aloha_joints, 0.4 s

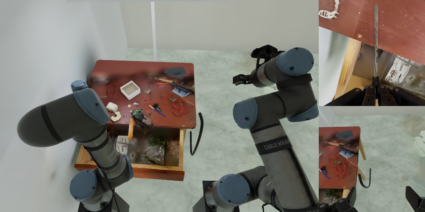R joints -73 -53 -112 -77 82 17, 374 -368 439, 50 0 -87, -2 -100 -2, 88. L joints -60 -98 -128 -59 96 10, 364 394 33, -27 -4 -96, 31 -95 -5, 3. Camera -171 -31 1068, 56 3 -83, 3 -100 -2
[-1.051, -1.710, -2.237, -1.024, 1.675, 0.181, 0.03, -1.269, -0.924, -1.946, -1.341, 1.426, 0.291, 1.00]

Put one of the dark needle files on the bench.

[-1.092, -1.869, -2.130, -0.942, 1.842, 0.637, 0.00, -1.269, -0.924, -1.946, -1.341, 1.426, 0.291, 1.00]
